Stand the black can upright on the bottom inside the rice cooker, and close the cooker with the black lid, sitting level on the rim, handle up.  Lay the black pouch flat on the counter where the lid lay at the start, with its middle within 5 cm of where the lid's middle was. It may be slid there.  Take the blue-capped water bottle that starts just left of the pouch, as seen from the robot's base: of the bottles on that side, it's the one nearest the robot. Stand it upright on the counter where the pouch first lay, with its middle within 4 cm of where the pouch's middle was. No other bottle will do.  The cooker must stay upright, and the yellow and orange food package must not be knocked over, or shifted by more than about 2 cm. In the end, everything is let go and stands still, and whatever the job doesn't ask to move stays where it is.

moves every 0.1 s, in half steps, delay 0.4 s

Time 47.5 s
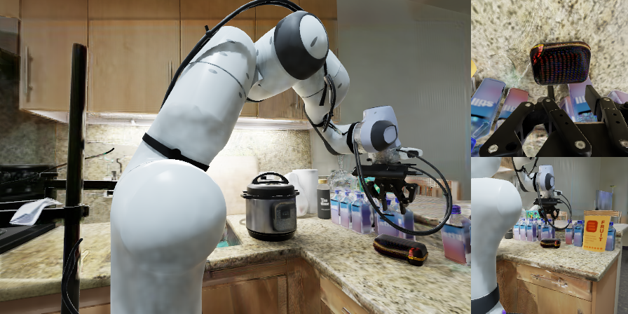C498 R635544414524596514448501586046e519451346

R504500504
hold
hold
hold
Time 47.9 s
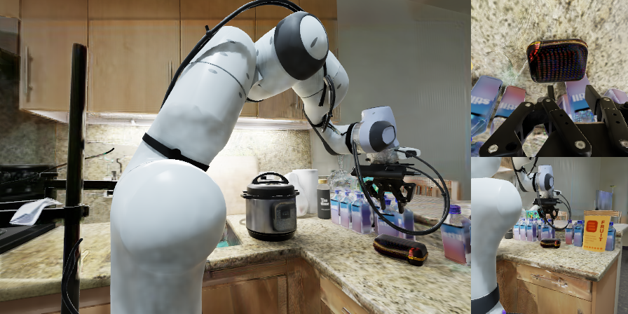C498 R635543416525596515448500585046e519451346

hold
hold
hold
hold
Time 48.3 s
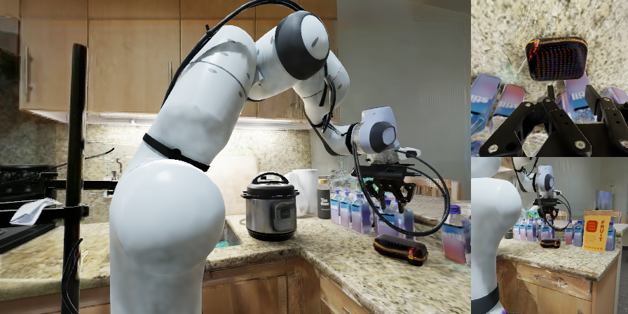C498 R635543416526595516447500585046e520451346

hold
R508530503
R516558504
R518566504
R524580507
R530586510
R530570510
R534572514
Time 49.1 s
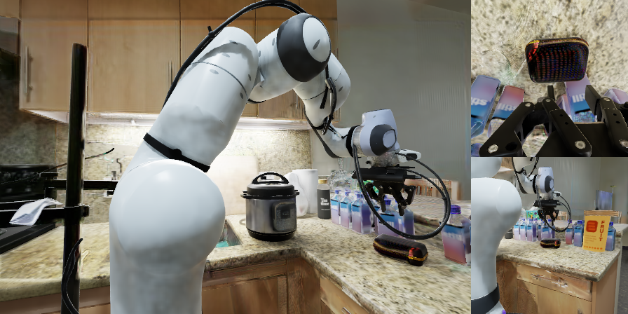C498 R636547416526595516447500585046e521453346

R539574520
R537562520
R532546519
R525528514
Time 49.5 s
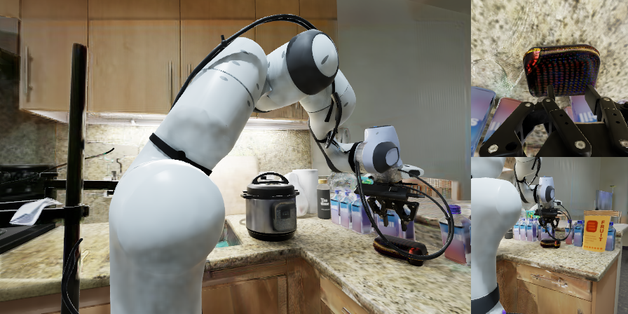C498 R638559416525595516447500585046e525458349

R521514513
R516510510
R514514509
R514518509
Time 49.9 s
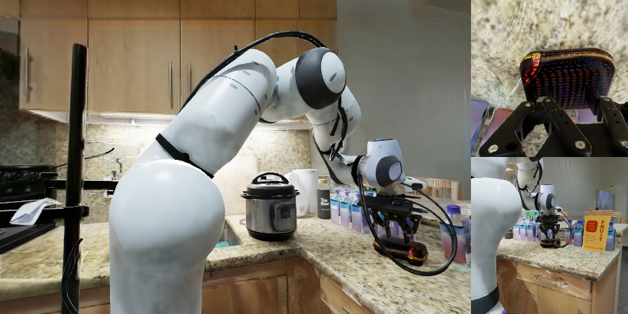C498 R640569417525595516448500585046e529463351

R509518497
R506516486
R496516456
R483516429
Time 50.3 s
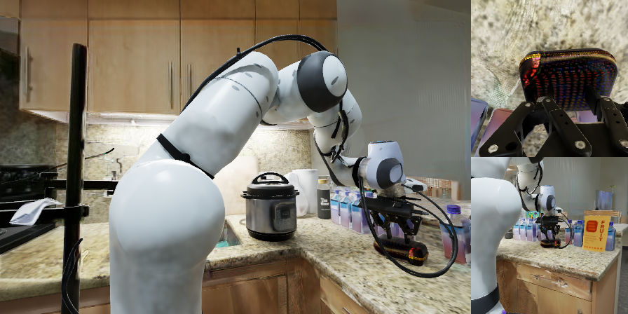C498 R641570418526595516448500585046e530464351

R471516411
R458516395
R447516387497500506500
R443516391497498506500
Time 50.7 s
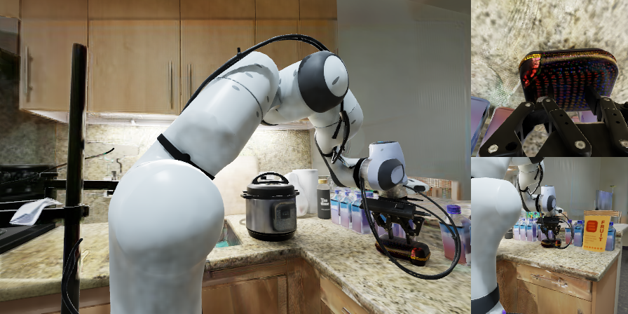C498 R643570417527595517447500585046e530464350

R437516391497498506500
R434516391497500506500
R436516395497500508500
R434516394497500508500
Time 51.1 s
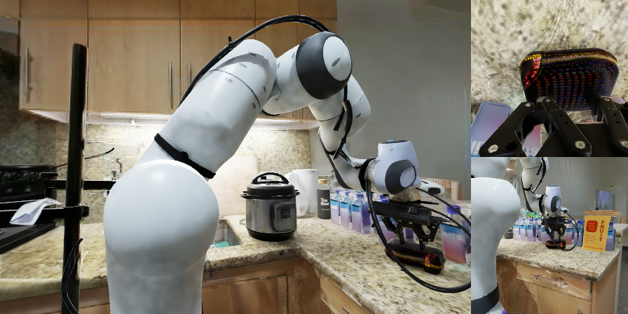C498 R642570404529594517448500585046e529459345

R436516392499500507500
R438516395497500506500
R438516395497500506500
R438516395497498506500
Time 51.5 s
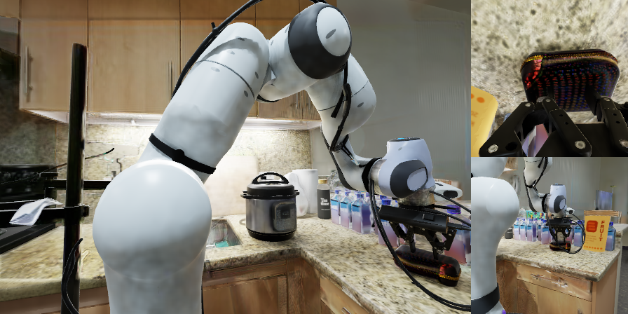C498 R638570391529594517447501585046e525453339

R440516399499498507500
R443516408500500506500
R447516415
R452516438
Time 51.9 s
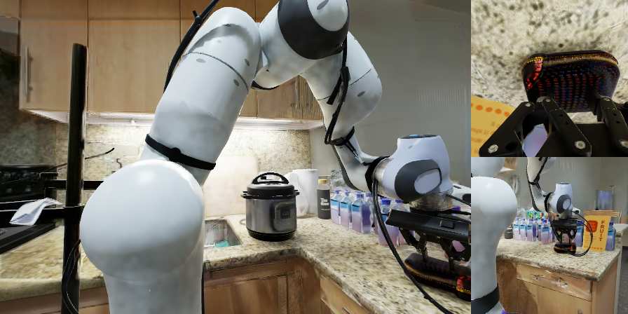C498 R633570377529594517447501585046e522448333

R459516456
R466492474
R470468484
R473444490
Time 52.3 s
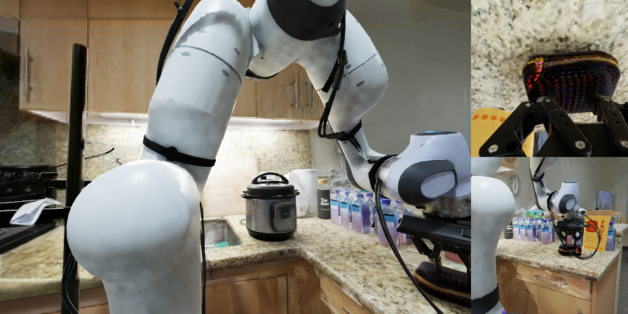C498 R629570364528594517447500585046e518445329

R476424493
R479434493
R479452493
R480474491499500507500
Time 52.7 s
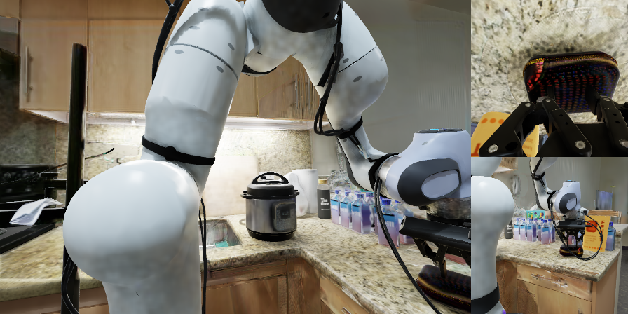C498 R627568361528594517447501585046e515443327

R480490491499500507500
R482496490497502506500
R484494490497502506500
R486492491
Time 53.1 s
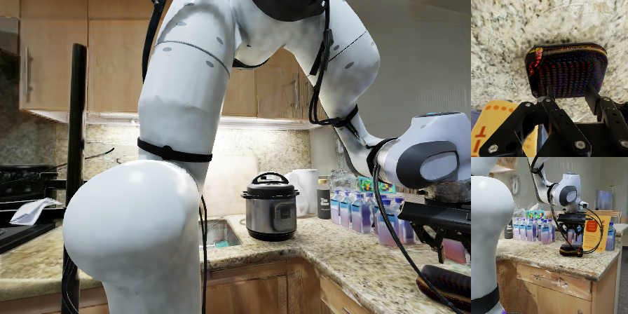C498 R627560361529594517447501585046e511441326

R492492494
R493492499
R496498501
hold
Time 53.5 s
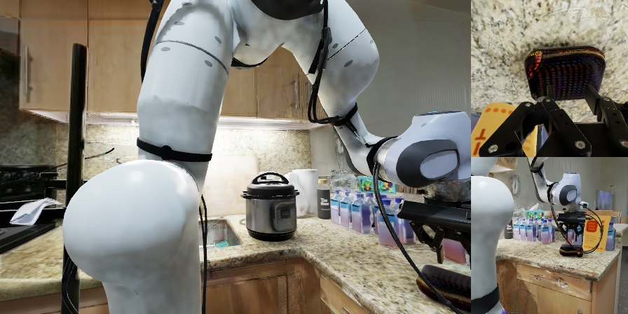C498 R626561361527595517447500585046e511440326

R500502503
hold
R503502500
R504502499
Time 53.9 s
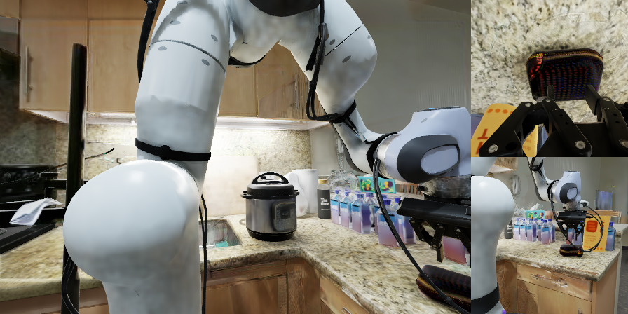C498 R624560360526595516447500585046e509439326

R503502500
R504502501
R504502501
R504502501
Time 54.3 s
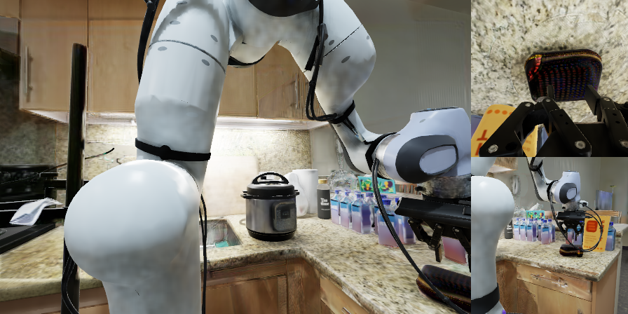C498 R624560360526595516447500585046e509439326

R511496511e506504503
R532484544504498496500e516510510
R559462591506496492500e530518524
R588440646507496487500e545530540
R606426696509494486500e559544557
R612420733511494486500e569558573
R605416754513494485500e573568585
R581448681510496490500e560558567
R570450681507496490500e556564571
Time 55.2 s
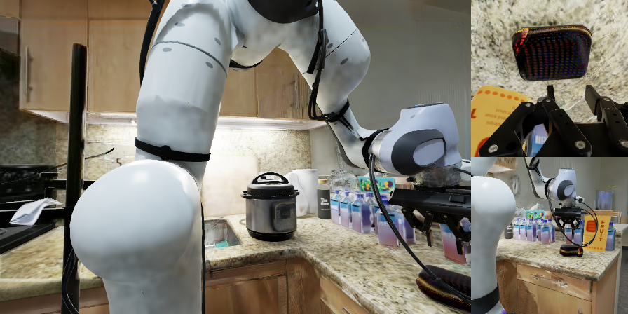C498 R630553373531593518446501584046e510441329

R558448679507498490500e552566572
R548438691509498489500e545568577
R533442681510498490500e538564572
R526462634507498493500e531556557
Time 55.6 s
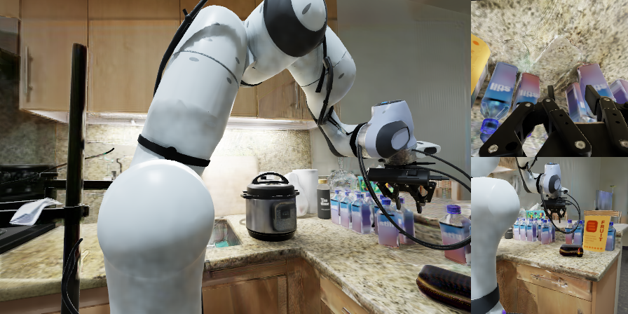C498 R640538409538589526443500582046e516447340

R528484577e527542538
R531500531
R530508510
R524508504
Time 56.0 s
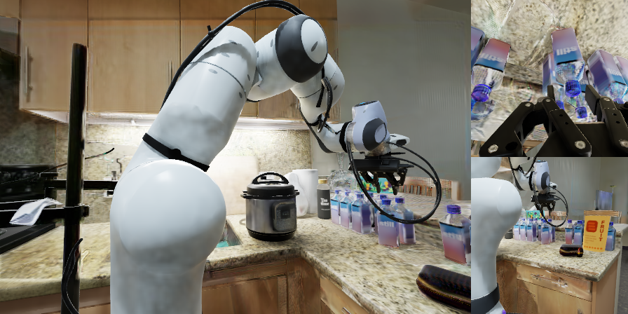C498 R642529432542586530442500581046e519452347

R517506506
R513504507
R510502507
R504500504
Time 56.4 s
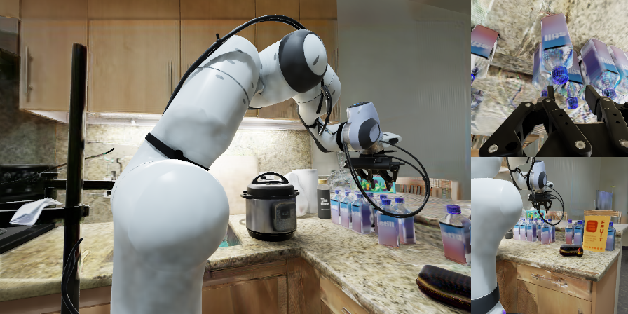C498 R644528438543585531442500581046e521455351

hold
hold
hold
hold
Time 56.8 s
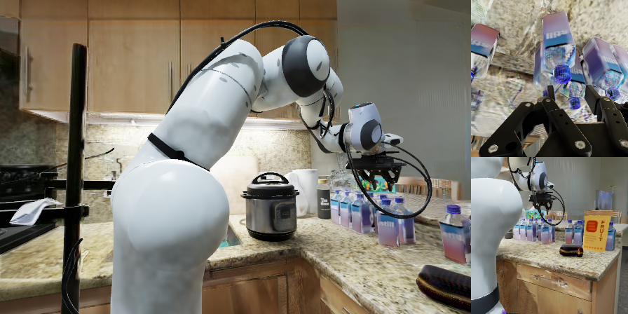C498 R646528439543585531442500581046e522457352

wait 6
R506524506500500500516
R513544510500500500516
R518558513500500500513
R520550514
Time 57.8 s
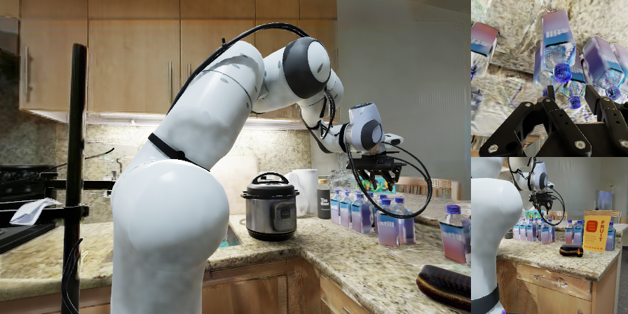C498 R646528439543585531442500581046e523457352

R525542520
R530530524504500496500
R532526527504500493500
R532524527504500493500
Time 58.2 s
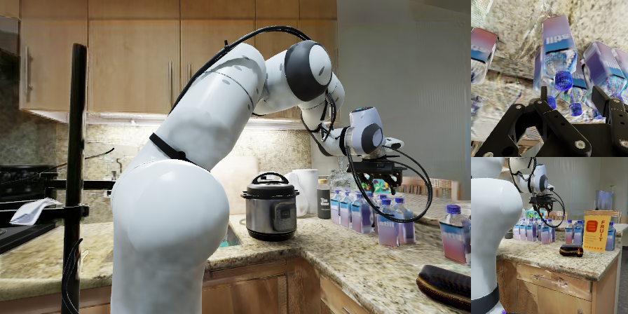C498 R646533439541586530442500581062e524459353

R532522524504500493500
R530518524504500493500
R528516523504500493500
R527516521504500493500
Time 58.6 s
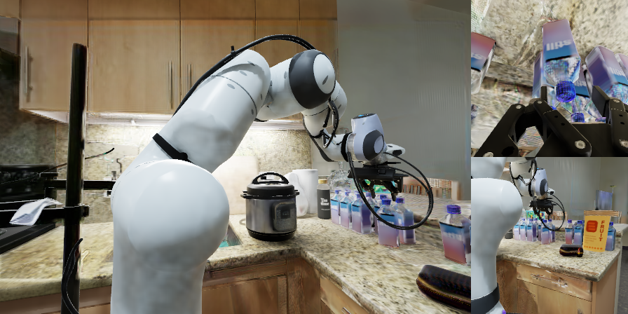C498 R648539440541587529442500581062e526462354

R527514521504500493500
R523510520504500493500
R521506519504500493500
R518502516504500493500
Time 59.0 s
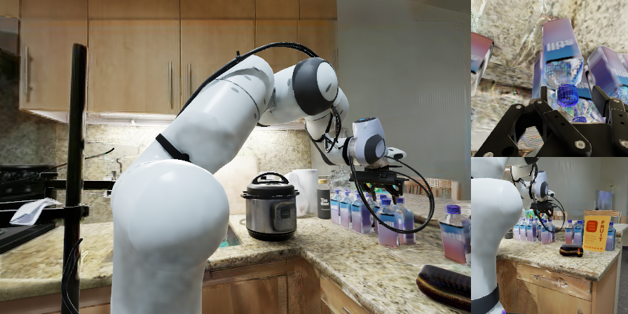C498 R649542441541587529442500581062e528465355

R517500517503500494500
R515500516503500494500
R515500516503500494500
R513502513
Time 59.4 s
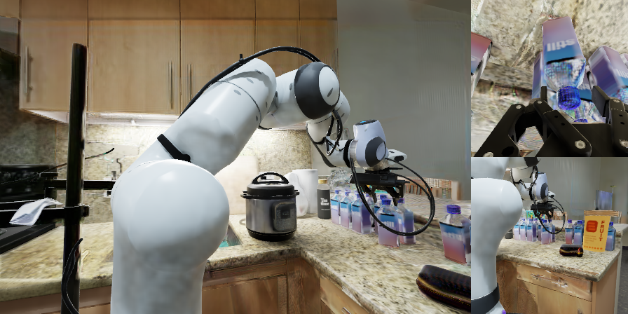C498 R650543442541586529442500581062e529466356

R511502509
R507502504
hold
hold
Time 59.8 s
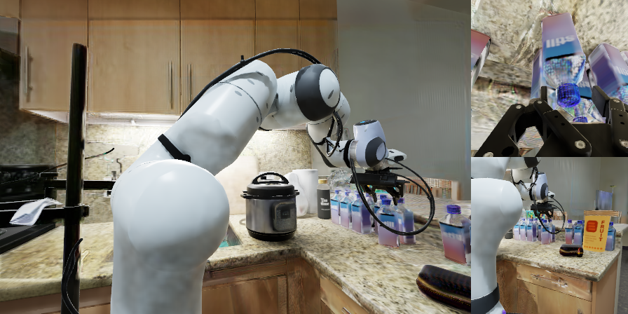C498 R651543443542586530442500581062e529467356

R500498497
R499498496
R497500497
R497500497
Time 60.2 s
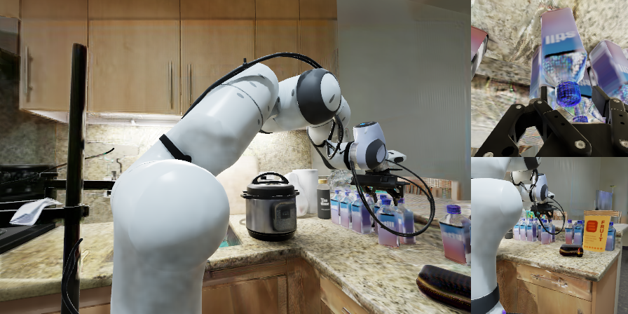C498 R652543444543585531441500581062e530468357

R497500497
R497500497
R497500497
R497500497
R497500497500500500460
R497502497500500500460
R497500497500500500460
R497500497500500500460
R497498497500500500462
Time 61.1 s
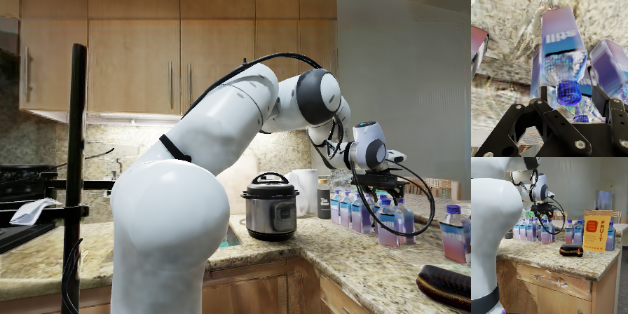C498 R652543444543585531442500581060e530469357

R496498499501498501468
R492476491501498501468
R489454483501498501468
R478452455
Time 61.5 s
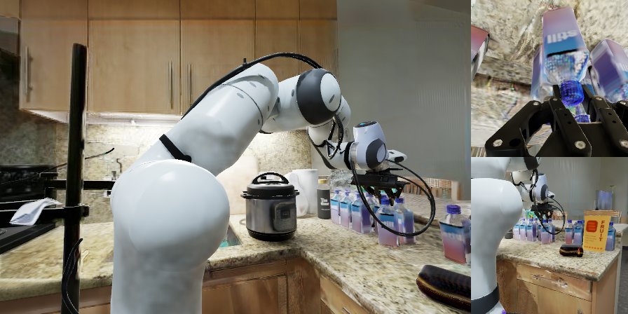C498 R653543444543585530442500581032e530468357

R468452428
R462454419
R455460412
R450466421
R448470430503494500490
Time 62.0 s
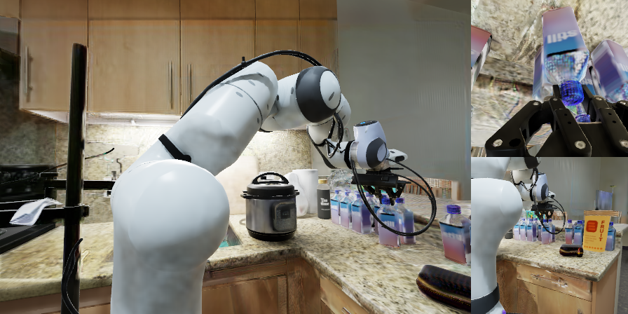C498 R652542442543585530443500582032e529467356

R451470442504494499490
R461468463504494499490
R468476476504494499490
R475482486506492497490
